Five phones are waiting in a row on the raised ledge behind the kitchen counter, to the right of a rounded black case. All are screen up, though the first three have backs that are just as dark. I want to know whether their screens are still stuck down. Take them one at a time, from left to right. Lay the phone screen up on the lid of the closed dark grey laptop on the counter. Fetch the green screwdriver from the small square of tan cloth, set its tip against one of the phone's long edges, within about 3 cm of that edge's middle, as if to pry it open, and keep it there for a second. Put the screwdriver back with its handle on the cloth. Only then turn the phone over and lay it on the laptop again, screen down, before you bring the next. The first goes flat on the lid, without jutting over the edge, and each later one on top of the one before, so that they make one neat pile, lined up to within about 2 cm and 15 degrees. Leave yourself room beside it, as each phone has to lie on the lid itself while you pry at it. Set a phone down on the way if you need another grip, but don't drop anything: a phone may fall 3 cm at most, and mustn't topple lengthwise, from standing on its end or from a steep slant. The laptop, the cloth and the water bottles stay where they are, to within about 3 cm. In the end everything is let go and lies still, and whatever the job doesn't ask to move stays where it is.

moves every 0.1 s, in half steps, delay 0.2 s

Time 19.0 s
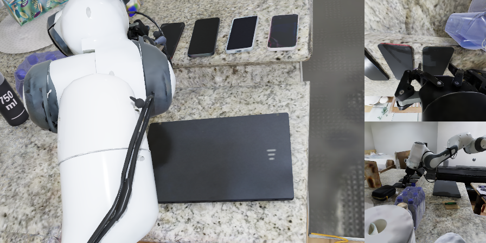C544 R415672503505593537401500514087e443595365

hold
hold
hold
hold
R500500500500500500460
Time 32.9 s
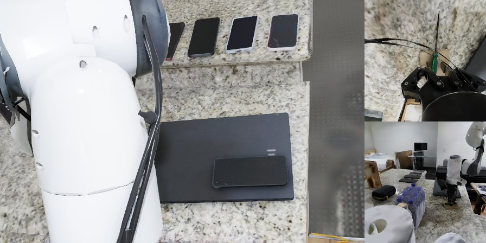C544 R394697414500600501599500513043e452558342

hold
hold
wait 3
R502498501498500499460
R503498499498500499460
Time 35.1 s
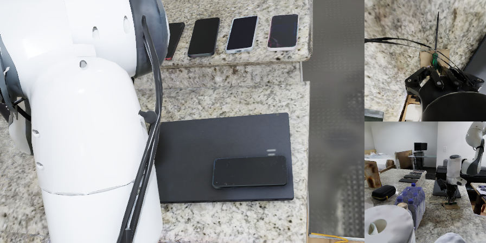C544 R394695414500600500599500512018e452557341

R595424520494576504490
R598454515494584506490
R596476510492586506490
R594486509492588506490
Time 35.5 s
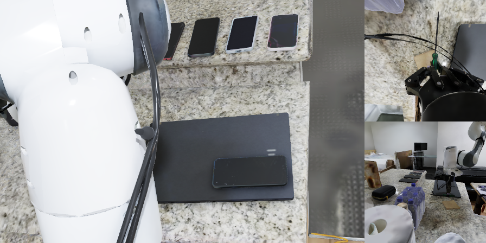C544 R404682419497600498597503476018e455552335

R594486509492588506490
R593482511494588506490
R595478514494588506490
R595476514495588507490
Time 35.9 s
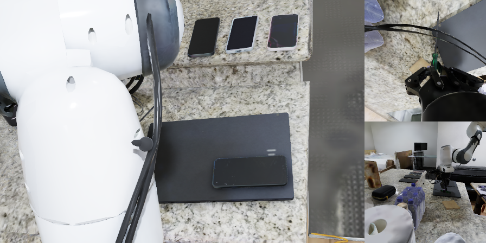C544 R416682422493600495581503442018e457551333

R595476514495590507490
R592478515497590508490
R592478517499590508490
R591480519502590507490
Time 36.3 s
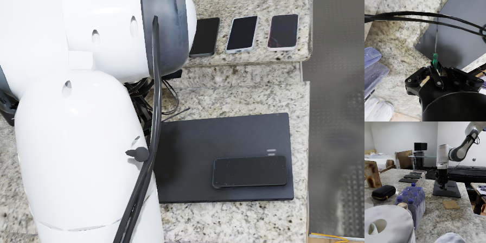C544 R429681425487599496548502412018e460550332

R593480519504590508490
R593480518504590508490
R593480518506590508490
R595480518506590506490
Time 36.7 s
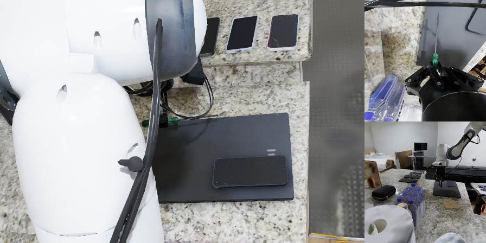C544 R444679429482598501500501400018e463549330

R596480516506590506490
R596480516508590507490
R596478516508590507490
R596478516511590506490
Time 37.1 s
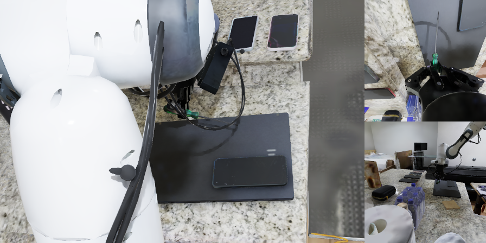C544 R455678433482598510462502408018e465549329

R596478516511590506490
R595478514511590506490
R595480514511590506490
R594480516511590506490
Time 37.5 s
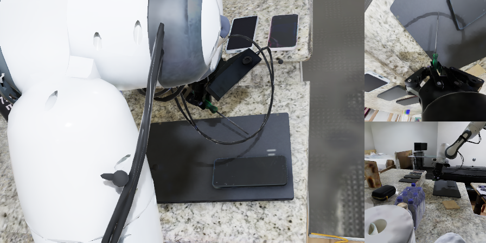C544 R470677438486597521422503438018e466549328

R592480515511590506490
R588484516511586506490
R584488514509582505490
R570508505508566503490
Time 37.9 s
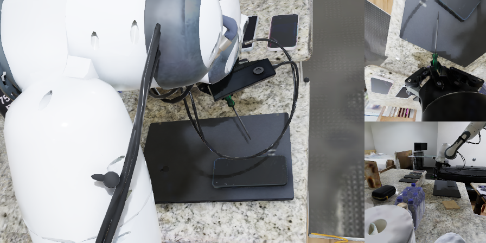C544 R482675440493596529404501473018e466549328

R559528499508554501490
R541544493506534500490
R526554486504520499490
R517542487503510497490
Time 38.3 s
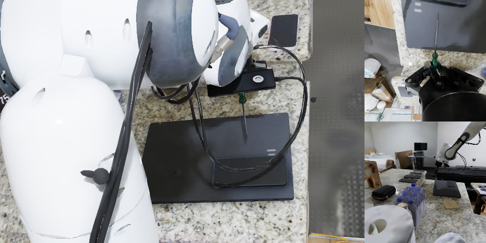C544 R491677441501595533400499507018e466550330

R513522492503506497490
R513506494
R512496496
R514494496
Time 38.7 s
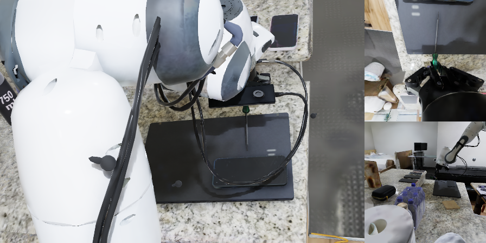C544 R492683440502595532401499511018e466552333

R515494494
R513496494
R506498494
R502498494
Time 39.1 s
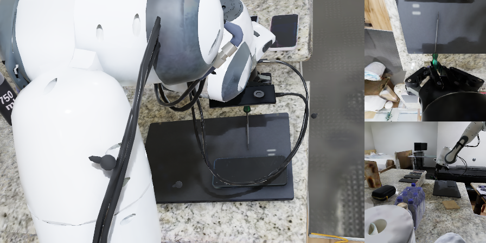C544 R493682441503594533401499512018e466552333

R499496496
R499496497
R499494497
R499496497
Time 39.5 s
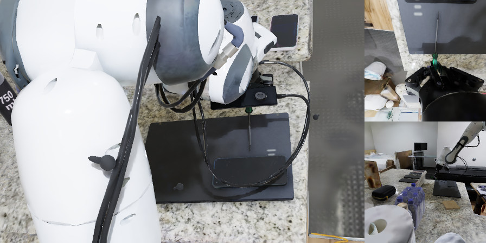C544 R494683440504594534401500512018e466552333

hold
hold
hold
hold
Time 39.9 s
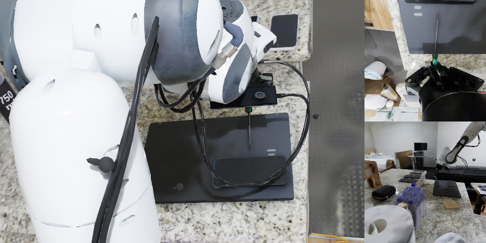C544 R494682440504594534401500512018e466552332

hold
R500504494
R500506487
R500508483
R501506485
R501502485
R501500485
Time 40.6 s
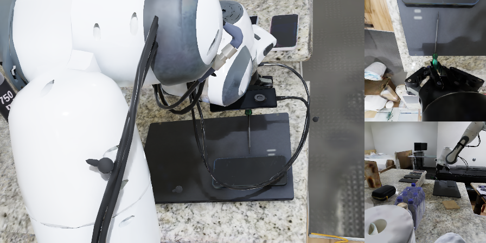C544 R493683438504594533401500512018e466551332

R501498485
R501498485
R501498490
R502498494
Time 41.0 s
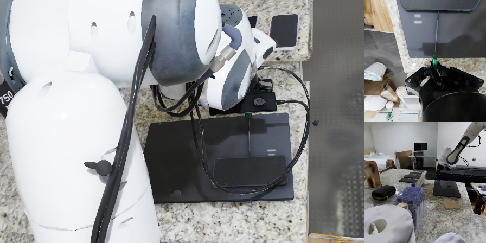C544 R493684436504594533401500512018e466551331

R503498497
R503498497
hold
hold
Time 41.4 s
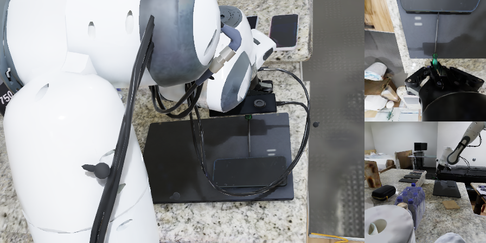C544 R493683435504594533401500512018e466550331

hold
hold
hold
hold
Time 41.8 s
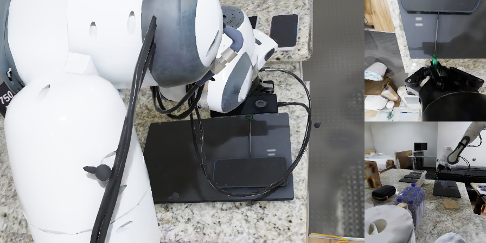C544 R493683435504594534401500512018e466550330

hold
hold
hold
hold
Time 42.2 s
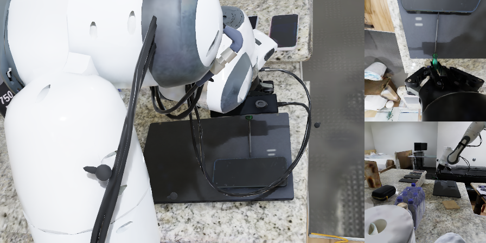C544 R493683435504594534401500512018e466550330

R500500500
R501500498
hold
hold
R499500497
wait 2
R499500496
R499476508
R500450519
R452448511493500502490
R405452499489500502490
R360472481482502502490
R338492467481502500490
